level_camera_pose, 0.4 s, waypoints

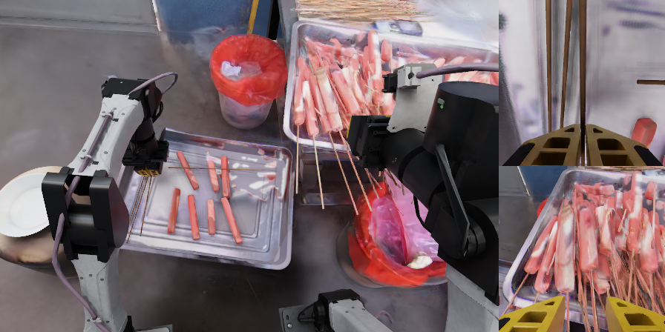R 206 360 281, -6 52 85, 100 0 7, 27. L -200 698 362, -1 98 -17, 100 1 2, 1. Camera 996, 6 87 49, 100 -6 0
R552590320494552585600500507027 L450675341499598483600501502001

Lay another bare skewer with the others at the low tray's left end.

R552590320494552585600500507028 L448679339499599484599500490000
